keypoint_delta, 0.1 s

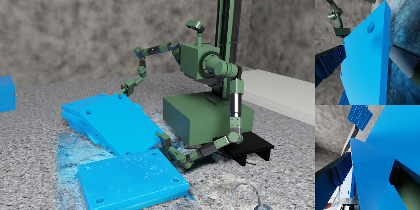R -298 668 2033, -66 38 -65, -15 77 62, 53. L 9 868 1688, -45 5 89, 20 98 4, 83. Camera 965, 0 34 94, 100 0 0

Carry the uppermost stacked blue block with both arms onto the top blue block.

R502493496495534525508469473 L500500500499496500501505500
